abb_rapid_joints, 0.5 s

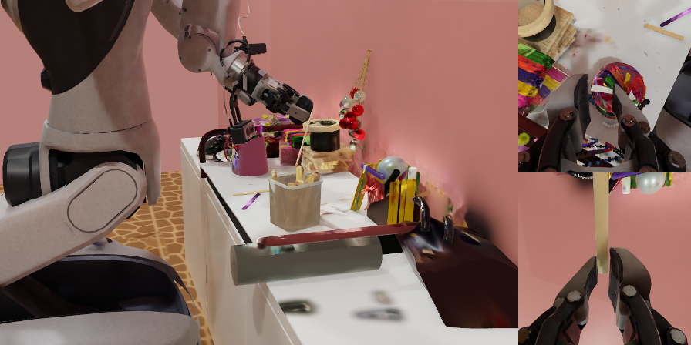R joints 32 -105 -64 -123 -31 -10 76, 404 -179 231, 75 -44 -50, 51 86 1, 9. L joints 16 -12 23 -104 33 -24 2, 387 257 188, 39 -67 -64, -86 -50 0, 20. Camera 49 -1295 466, 22 93 -29, 97 -23 0
T_ROB_R: MoveAbsJ [31.6,-104.7,-63.5,-122.6,-30.6,-9.7,75.6], vmax, fine, tool0;
T_ROB_R: g_MoveTo 9.1;
T_ROB_L: MoveAbsJ [16.5,-11.7,22.7,-104.1,33.1,-24.4,2.3], vmax, fine, tool0;
T_ROB_L: g_MoveTo 20.3;

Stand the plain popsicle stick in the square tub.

T_ROB_R: MoveAbsJ [22.0,-107.3,-68.4,-117.3,-32.8,-5.7,76.7], vmax, fine, tool0;
T_ROB_R: g_MoveTo 5.5;
T_ROB_L: MoveAbsJ [14.2,-13.8,21.9,-101.5,35.1,-31.2,-0.7], vmax, fine, tool0;
T_ROB_L: g_MoveTo 21.0;
